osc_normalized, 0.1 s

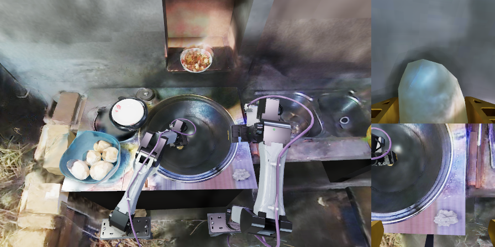R 275 -269 470, 45 1 -89, 0 -100 -2, 93. L 481 -10 -2, 29 -14 -95, 7 -98 16, 55. Camera -86 -16 1157, 52 -3 -85, -5 -100 1

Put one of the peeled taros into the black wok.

[0.000, 0.000, 0.000, 0.000, 0.000, 0.000, -1.00, -0.002, 0.000, 0.001, 0.000, 0.000, 0.000, 0.69]
